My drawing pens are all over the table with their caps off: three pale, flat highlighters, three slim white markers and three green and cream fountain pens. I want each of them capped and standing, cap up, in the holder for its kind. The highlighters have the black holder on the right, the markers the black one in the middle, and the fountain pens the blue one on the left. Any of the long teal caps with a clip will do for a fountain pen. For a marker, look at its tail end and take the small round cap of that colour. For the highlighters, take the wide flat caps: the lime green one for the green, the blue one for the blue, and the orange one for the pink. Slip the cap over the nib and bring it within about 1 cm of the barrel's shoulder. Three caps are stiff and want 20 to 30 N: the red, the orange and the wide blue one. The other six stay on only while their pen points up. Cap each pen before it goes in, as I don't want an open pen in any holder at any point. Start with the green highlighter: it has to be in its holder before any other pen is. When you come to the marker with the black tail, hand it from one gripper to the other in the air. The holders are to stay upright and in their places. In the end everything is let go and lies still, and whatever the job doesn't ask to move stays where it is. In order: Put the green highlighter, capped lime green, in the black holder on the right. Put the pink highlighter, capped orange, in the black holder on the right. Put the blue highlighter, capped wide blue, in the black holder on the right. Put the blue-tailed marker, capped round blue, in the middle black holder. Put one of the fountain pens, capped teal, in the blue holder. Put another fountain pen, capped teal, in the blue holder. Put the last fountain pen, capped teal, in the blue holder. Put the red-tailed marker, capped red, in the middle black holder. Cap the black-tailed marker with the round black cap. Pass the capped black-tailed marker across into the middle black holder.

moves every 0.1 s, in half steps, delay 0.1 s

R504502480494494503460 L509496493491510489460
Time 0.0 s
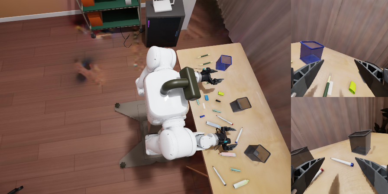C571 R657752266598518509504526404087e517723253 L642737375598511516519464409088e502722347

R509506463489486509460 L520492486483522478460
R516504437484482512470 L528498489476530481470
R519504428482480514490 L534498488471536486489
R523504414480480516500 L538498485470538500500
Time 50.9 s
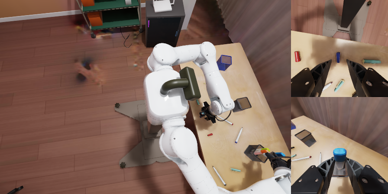C571 R688722241551570550570500429024e578668197 L611758305500600501470499595044e587676377

L502496496
L502496496
L502498496
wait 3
R500514500495502509490
R500528498490504517490
R501546504493502511490
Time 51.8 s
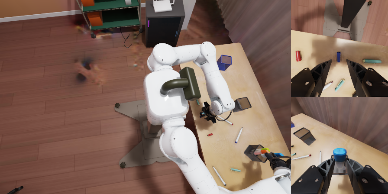C571 R687724240548574547569501428024e579668198 L611757304500600500470500595044e587675377

R500562502
R494578497
R492578497
R494564499
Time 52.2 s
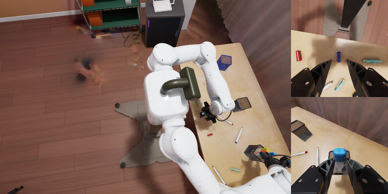C571 R687736240546576546569501428024e581671200 L611757304500600500470500595044e587675377

R496550501
R500528502
R500518502
R500506502502500500514
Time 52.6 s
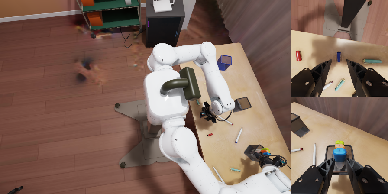C571 R686744239546576545569502428024e581674202 L611757304500600500470500595044e587675377

R500504504500500500510
R500500502500500500509
R498498500
R493488493
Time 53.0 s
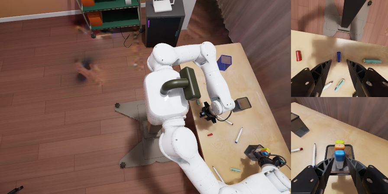C571 R686745239546576546569502428033e581674202 L611757304500600500470500595044e587675377

R487480488
R484468482
R478460479
R467466510502496512511
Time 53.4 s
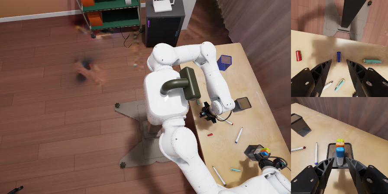C571 R683741236546576546569502428033e579672199 L611757304500600500470500595044e587675377

R454476547507494527511
R459492588500488532507
R463506606494484533500
R484528617487482527500
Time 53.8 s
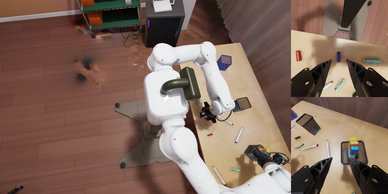C571 R674738246527584547571516431044e581670201 L611757304500600500470500595044e587675377

R501546607479482522500
R510560602470480514500
R517564591463478505500
R517560573460478499500
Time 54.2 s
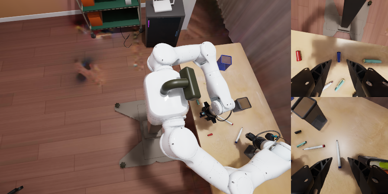C571 R674749267510594534577515438044e595672218 L611757304500600500470500595044e587675377

R517554561461480493500
R512528532476490495500
R500508514494496499500
R505498495
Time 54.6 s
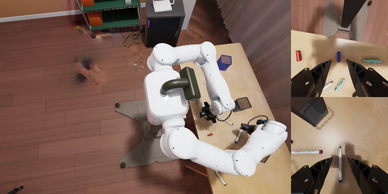C571 R676757277509599515583501445044e603673234 L611757304500600500470500595044e587675377

hold
hold
hold
hold
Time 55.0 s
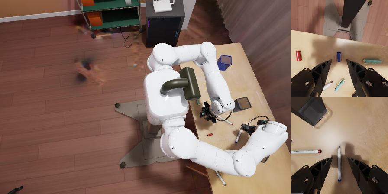C571 R676757276509599514583500445044e603673234 L611757304500600500470500595044e587675377

hold
R500514504500500500485 L502514502500500500486
R498528504500500500485 L502528502500500500486
R496540503500500500490 L498540504500500500491
R496542503 L496544503e505494491
